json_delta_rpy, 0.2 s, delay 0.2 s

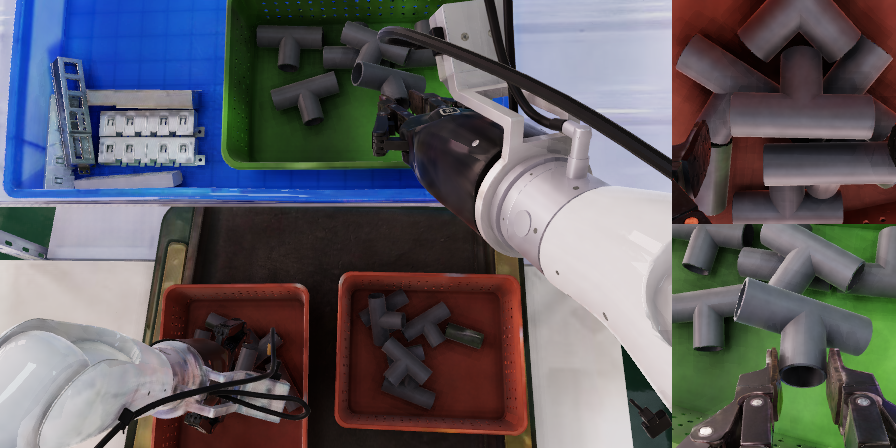R 714 1 404, 63 33 -70, 30 -94 -17, 21. L 444 207 97, 4 -8 -100, -98 21 -5, 88. Camera 455 18 896, 26 8 -96, 6 -100 -6

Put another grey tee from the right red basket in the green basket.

{"right": {"position": {"x": 3.4, "y": 2.6, "z": -8.9}, "rotation": {"roll": -0.2, "pitch": -0.2, "yaw": 0.0}, "grip": 0.00}, "left": {"position": {"x": 0.2, "y": 0.7, "z": -4.9}, "rotation": {"roll": -0.2, "pitch": 0.0, "yaw": 0.0}, "grip": 0.51}}
